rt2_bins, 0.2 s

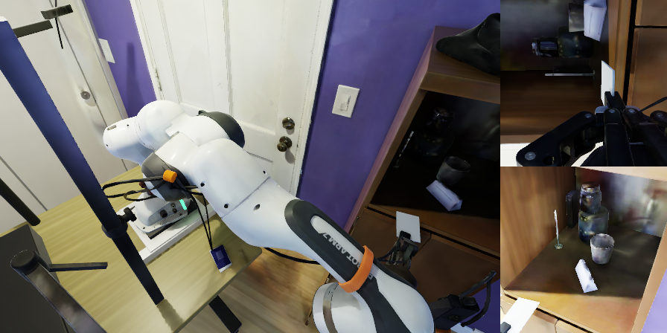R 689 268 288, -20 98 -4, 2 -3 -100, 2. Camera 661 -224 811, -53 52 -67, 70 71 0

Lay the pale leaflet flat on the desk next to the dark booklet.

0 129 119 129 127 128 127 254
